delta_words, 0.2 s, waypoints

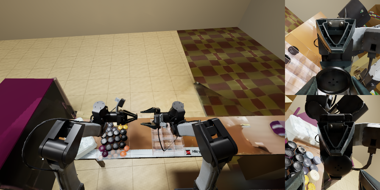R 10 637 387, -100 1 -4, -4 -68 73, 60. L -33 637 394, 100 1 1, 1 -72 -69, 35. Camera 815, 1 76 65, 100 -1 0

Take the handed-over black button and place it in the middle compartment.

R left 12 up 5 away 6 tipaway 1 cw 1 tipleft 1 open 1 L close 4
